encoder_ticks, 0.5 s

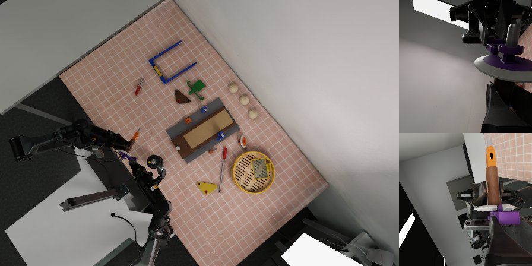R joints 34 66 -55 79 56 16, 148 13 345, -1 97 -24, -26 -23 -94, 21. L joints -15 42 -21 68 -50 7, 169 89 319, 49 -87 10, -24 -24 -94, 20. Camera 341 -178 1400, 9 11 -99, 78 -63 0
2438,2803,1426,2942,2684,2228,21,1872,2523,1807,2826,1484,2133,20

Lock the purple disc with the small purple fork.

2478,2807,1426,2942,2642,2225,0,1872,2523,1807,2826,1484,2133,0
